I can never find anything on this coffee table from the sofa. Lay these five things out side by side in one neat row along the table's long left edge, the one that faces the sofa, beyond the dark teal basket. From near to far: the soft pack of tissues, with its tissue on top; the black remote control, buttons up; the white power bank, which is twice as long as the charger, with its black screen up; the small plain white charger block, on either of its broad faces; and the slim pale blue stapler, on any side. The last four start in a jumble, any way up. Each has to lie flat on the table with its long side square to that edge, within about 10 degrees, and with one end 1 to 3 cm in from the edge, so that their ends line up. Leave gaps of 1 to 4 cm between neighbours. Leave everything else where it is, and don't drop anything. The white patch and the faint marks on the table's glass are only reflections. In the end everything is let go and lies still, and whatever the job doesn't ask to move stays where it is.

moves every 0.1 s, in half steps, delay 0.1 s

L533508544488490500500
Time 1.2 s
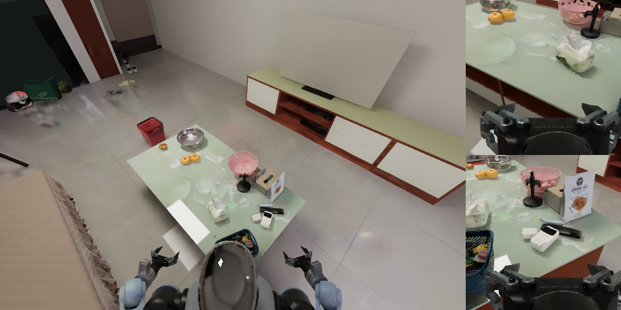C546 R581784345480558579597498526104e571744199 L416787346523560577596497474104e426746201

L566514587476480500500
L606508610472484499500e178424701
L609534607460476499500e214464792
L620552615447470501500e288522871
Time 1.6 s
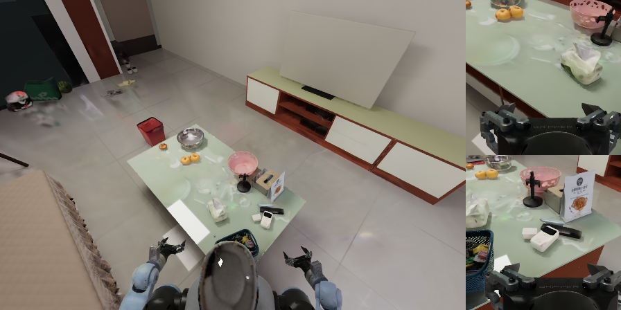C546 R581784345480558579597498526104e571744199 L424786361517563576599492485104e399743216

L621562619436468507500e377566917
L612568622428466514500e470590933
L609564629425468521500e527566944
L615550642427472524500e524464968
